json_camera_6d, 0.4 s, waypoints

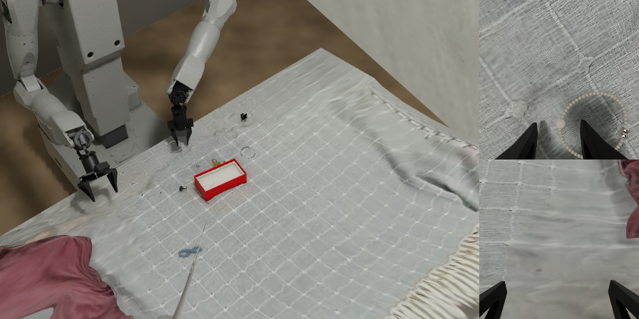R -486 124 2145, 40 92 3, -77 36 -53, 89. L -233 -69 2436, 4 87 49, -99 10 -9, 36. Base. Camera 1817, 0 -66 -75
{"right": {"position": [-0.486, 0.124, 2.145], "rotation": [0.501, -0.188, -0.845, -0.767, 0.356, -0.534], "gripper": 0.089}, "left": {"position": [-0.233, -0.069, 2.436], "rotation": [0.133, 0.484, -0.865, -0.990, 0.103, -0.094], "gripper": 0.036}, "base": [0.000, 0.000, 0.000]}

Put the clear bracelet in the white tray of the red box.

{"right": {"position": [-0.486, 0.124, 2.145], "rotation": [0.501, -0.188, -0.845, -0.767, 0.355, -0.534], "gripper": 0.089}, "left": {"position": [-0.233, -0.063, 2.441], "rotation": [0.132, 0.483, -0.865, -0.990, 0.102, -0.095], "gripper": 0.037}, "base": [0.000, 0.000, 0.000]}
